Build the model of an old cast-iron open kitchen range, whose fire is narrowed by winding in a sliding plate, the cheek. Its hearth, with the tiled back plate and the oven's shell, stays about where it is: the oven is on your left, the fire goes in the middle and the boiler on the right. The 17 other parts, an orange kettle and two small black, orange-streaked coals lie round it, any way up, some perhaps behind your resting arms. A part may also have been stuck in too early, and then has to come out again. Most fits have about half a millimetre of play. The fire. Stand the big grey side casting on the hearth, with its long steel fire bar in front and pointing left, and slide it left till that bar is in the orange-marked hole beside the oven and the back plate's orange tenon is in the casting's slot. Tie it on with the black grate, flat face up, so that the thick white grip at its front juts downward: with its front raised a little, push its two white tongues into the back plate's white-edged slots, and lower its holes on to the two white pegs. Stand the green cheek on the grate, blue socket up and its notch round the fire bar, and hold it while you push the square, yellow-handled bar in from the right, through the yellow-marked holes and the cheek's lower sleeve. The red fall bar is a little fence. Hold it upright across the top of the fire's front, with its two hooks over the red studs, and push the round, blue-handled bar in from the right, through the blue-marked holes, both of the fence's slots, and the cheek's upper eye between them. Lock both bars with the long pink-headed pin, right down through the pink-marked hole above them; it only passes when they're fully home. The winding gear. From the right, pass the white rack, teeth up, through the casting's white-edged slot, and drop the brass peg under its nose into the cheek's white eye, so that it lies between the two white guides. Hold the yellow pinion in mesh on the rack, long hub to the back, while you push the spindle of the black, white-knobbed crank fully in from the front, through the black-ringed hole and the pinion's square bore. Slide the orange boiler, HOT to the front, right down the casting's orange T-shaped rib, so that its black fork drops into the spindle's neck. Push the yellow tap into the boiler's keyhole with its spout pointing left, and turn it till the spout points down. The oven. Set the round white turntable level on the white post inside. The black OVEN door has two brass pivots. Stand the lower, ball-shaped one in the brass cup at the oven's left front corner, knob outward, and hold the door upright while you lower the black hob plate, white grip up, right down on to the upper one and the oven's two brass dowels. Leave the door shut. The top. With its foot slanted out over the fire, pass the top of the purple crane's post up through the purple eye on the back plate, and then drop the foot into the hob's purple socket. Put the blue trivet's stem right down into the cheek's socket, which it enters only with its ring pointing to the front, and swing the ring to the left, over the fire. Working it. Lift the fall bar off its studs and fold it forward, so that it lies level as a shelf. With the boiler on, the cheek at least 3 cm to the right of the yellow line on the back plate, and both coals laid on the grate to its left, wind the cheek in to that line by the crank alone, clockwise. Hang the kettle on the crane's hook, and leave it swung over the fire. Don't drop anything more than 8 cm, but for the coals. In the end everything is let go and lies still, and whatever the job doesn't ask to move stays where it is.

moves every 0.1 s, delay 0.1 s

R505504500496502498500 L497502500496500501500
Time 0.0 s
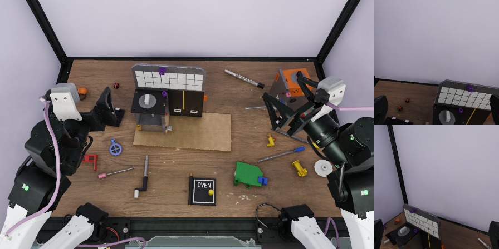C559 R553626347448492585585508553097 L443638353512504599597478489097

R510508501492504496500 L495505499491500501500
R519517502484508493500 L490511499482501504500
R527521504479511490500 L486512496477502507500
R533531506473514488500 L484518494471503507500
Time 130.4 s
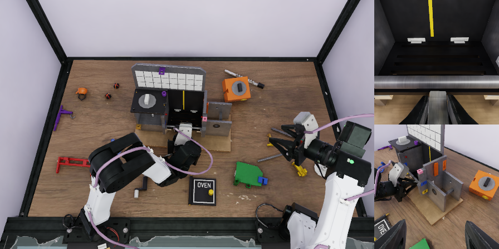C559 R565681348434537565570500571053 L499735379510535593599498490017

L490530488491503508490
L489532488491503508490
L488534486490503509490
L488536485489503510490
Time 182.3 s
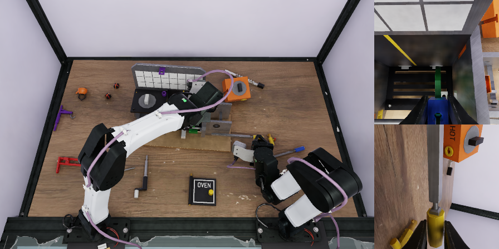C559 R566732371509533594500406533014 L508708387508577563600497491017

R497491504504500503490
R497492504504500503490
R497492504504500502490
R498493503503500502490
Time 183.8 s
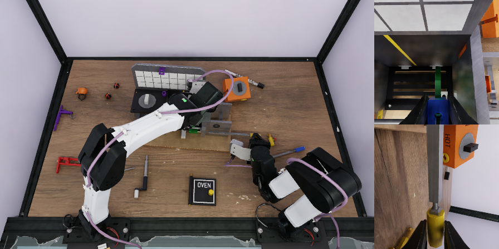C559 R563730373508532594502405532014 L508708387508577563600497491017

R495502505
R498502503
R499502502
R498500503
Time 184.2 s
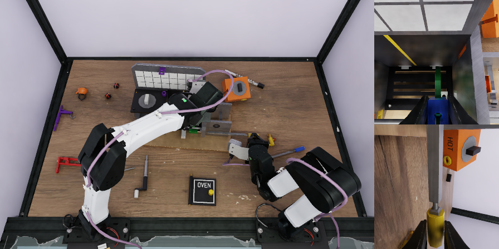C559 R562731373507534594501406534014 L508708387508577563600497491017

R498500503
R498500503
R498499503
R498499503
R498499503
R498499503
R498499504
R498499504
R498499504
R498499504
R498499504
R498499503
hold
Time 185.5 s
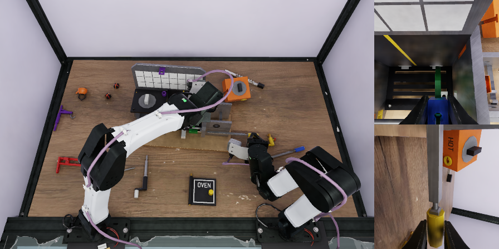C559 R561731374507534594502406534014 L508708387508577563600497491017

hold
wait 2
R497502500
R494503500499499500490
R492503501
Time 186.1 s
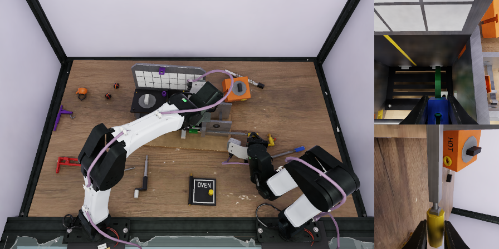C559 R561732374507534594502406534014 L508708387508577563600497491017

R493501501
R492501501
R489500501
R489499501
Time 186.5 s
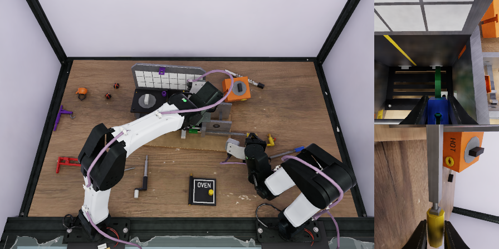C559 R560732374510535593502406535014 L508708387508577563600497491017

R486499502500497501490
R484499502499496502490
R484499502500496502490
R482499502500495502490
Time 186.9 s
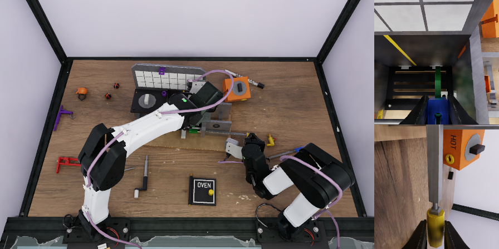C559 R560732374513535593501406535014 L508708387508577563600497491017

R479498502500494503490
R479498503500493503490
R476498504500492503490
R473497505500492503490
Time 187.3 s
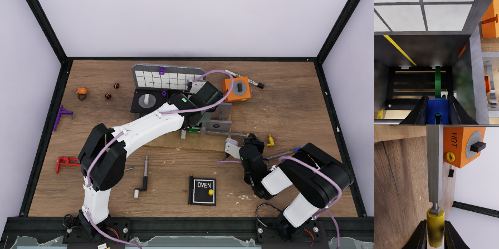C559 R560733373515534593502406535014 L508708387508577563600497491017

R473497505500491503490
R500500500500500500490
R500500500500500500490
hold
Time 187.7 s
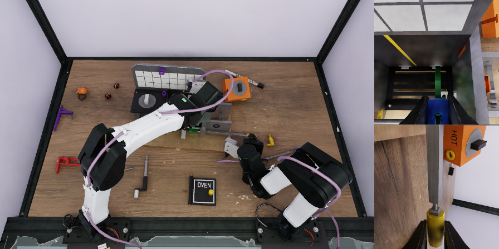C559 R560733373517534592502406534014 L508708387508577563600497491017

R498500500
R498499501500496502490
R499496502500492503490
R499494503501489504490
R498494502501489503490
R496494499502491502490
R496496498501493500490
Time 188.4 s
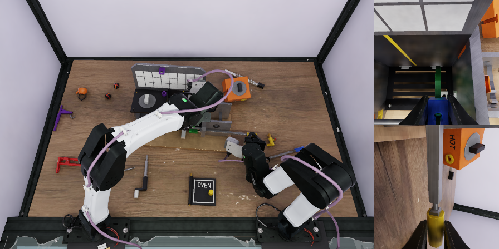C559 R560732374512535593503406535014 L508708387508577563600497491017

R497497497501495500490
R497497497501495500490
R498497497501495500490
R498497497501495500490
R498497497501495500490
R498497497501495501490
R498498497501495501490
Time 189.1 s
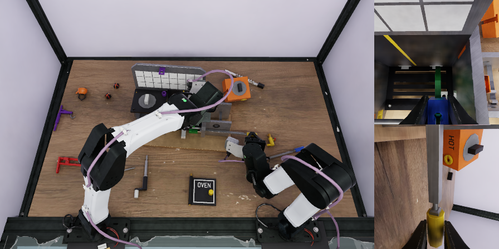C559 R560732374511534593502406534014 L508708387508577563600497491017

R497498498501496501490
R498497499501497500490
R500498499
R501499498
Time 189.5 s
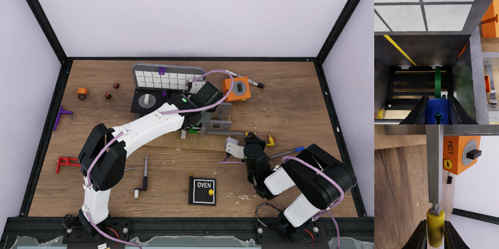C559 R559732374508534594503406534014 L508708387508577563600497491017

R501498498
R501499498
R502499498
R502499498
R502499498
R501499498
R501499498
R501499498
R502499498
R502499498
R501499498
R501499498
R499498500
R497497503500501500490
R497500501500500499490
R499503500499500498490
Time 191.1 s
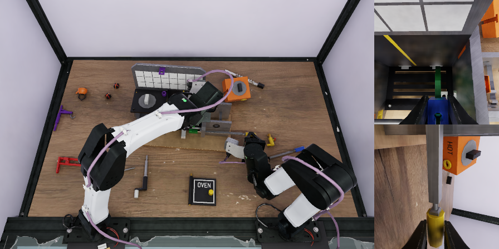C559 R559731374508534594502406534014 L508708387508577563600497491017

R498504498498499498490
R497506496498499498490
R496506495498498498490
R495505494498497498490
R494503494498497499490
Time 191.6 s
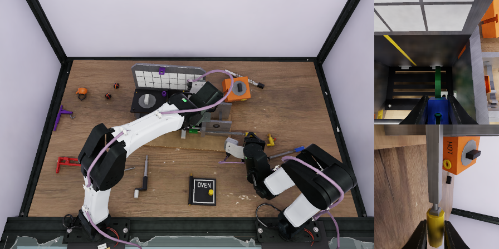C559 R559731374508534594502406534014 L508708387508577563600497491017

R493501494498497500490
R494498496499497501490
R494496498500498503490
R494495501500498503490
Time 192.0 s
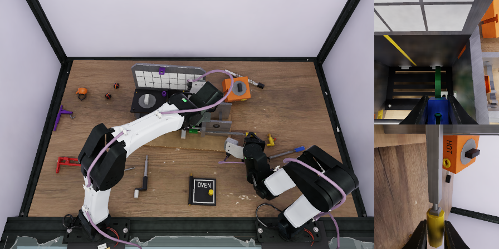C559 R559731374509534594501406534014 L508708387508577563600497491017

R495494503501499504490
R496494504501499504490
R497495506502500504490
R496498504501499503490
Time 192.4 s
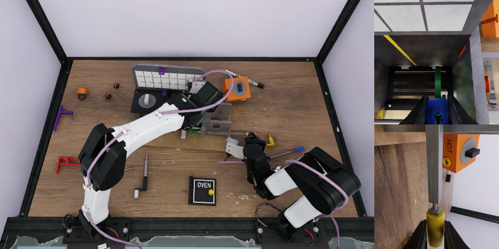C559 R560730373510534594501406534014 L508708387508577563600497491017

R494500502500498502490
R494502501
R495502501
R495502501
R496502501
R496501501
R496501501
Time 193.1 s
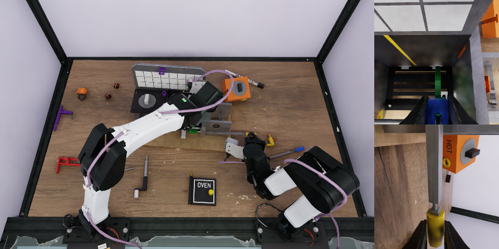C559 R559731374509534594501406534014 L508708387508577563600497491017

R496501501
R496501501
R496501501
R496501501
R496501501
R496501501
R497500501
R497500501
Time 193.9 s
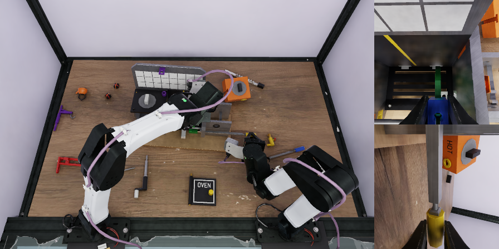C559 R559731374509534594502406534014 L508708387508577563600497491017

R497500501
R497500501
R497499501
R497499501
R497499500
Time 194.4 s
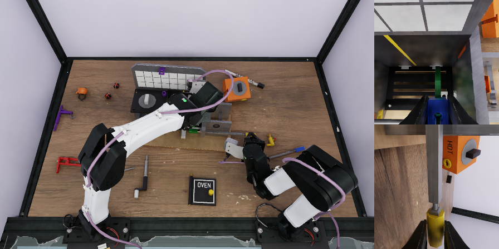C559 R559731374509534594502406534014 L508708387508577563600497491017

R497499500
R497499501
R498499501
R497499501
R497499500
R497499500
R497499501
R499497504501500500490
R500496508501502500490
R500501506500501499490
R500505503499501497490
R501508497498499496490
R501510493497499495490
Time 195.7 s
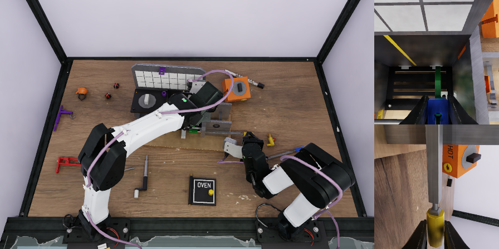C559 R558732375507534594503406534014 L508708387508577563600497491017

R500509491497498495490
R498508489496497495490
R497504489497497497490
R497500490498497498490
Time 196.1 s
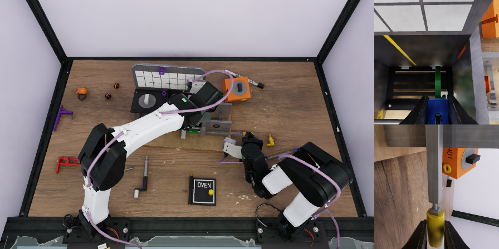C559 R557732375507534594503406534014 L508708387508577563600497491017

R497496492499498500490
R497492496500498502490
R498490500501500503490
R500488503503501504490
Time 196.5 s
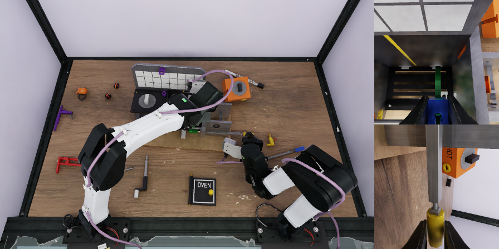C559 R557731374507534594502406534014 L508708387508577563600497491017

R502489506503502504490
R503490509503503504490
R502492507503502503490
R501495504502501502490
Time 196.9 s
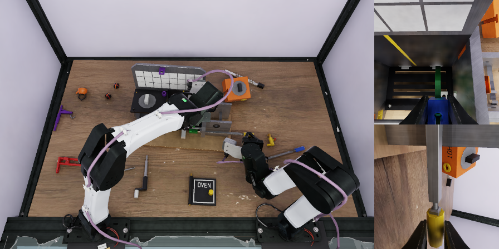C559 R557731374507535593502406535014 L508708387508577563600497491017

R500497502
R500499501501501500490
R500501499
hold
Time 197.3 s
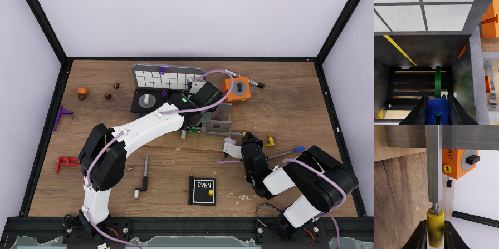C559 R557731374506535594502406535014 L508708387508577563600497491017

R502500499
R502499499
R503499499
R503500499
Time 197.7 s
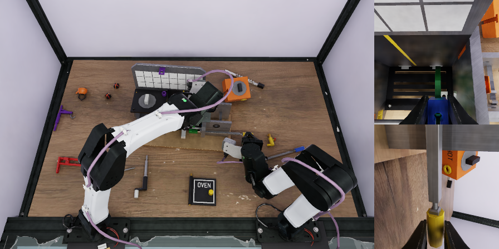C559 R557731374506535594502406535014 L508708387508577563600497491017

R503499499
R503500499
R503500499
R503500499
R503499499
R503499499
R503500499
R503499499
R503499499
R503500499
R503500499
R503500499
R503499499
R503499499
R503499499
R503500499
R503500499
R503499499
R503499499
R503499499
R499500499
R496500500
R493500500
R490500502
R487501502
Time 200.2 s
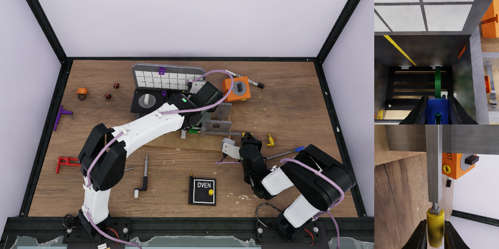C559 R556731374507534594503406534014 L508708387508577563600497491017

R486501503499499500490
R490501502
R491501502
R490501502
